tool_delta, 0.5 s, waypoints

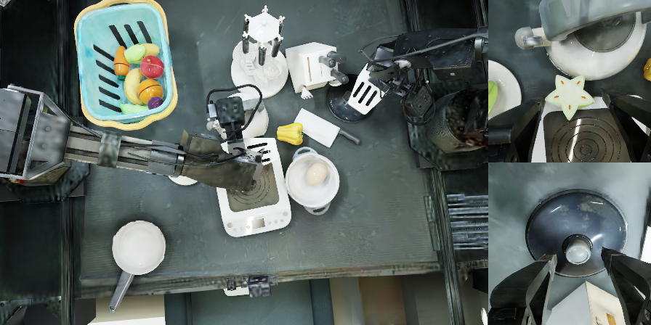R 255 700 245, 0 100 0, -58 0 -81, 47. L -18 681 110, -7 94 35, 98 -1 21, 61. Camera 733, 0 99 12, 100 0 0

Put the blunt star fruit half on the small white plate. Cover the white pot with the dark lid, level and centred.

R503500501500501500499 L501496504501501501501
